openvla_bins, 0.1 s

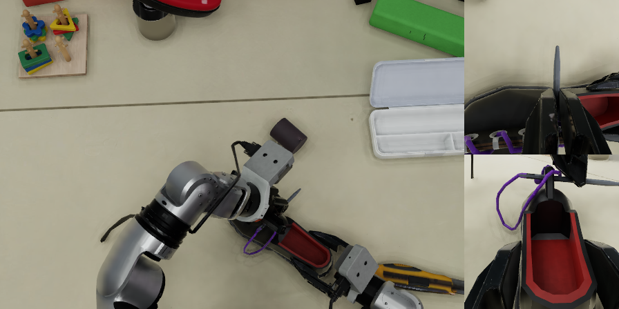R 115 148 902, -79 -48 38, 59 -75 29, 49. L 77 78 893, 56 15 82, 69 46 -56, 5. Camera 930, 0 -36 -93

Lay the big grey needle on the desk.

128 128 128 128 128 128 20 127 127 127 134 130 119 0
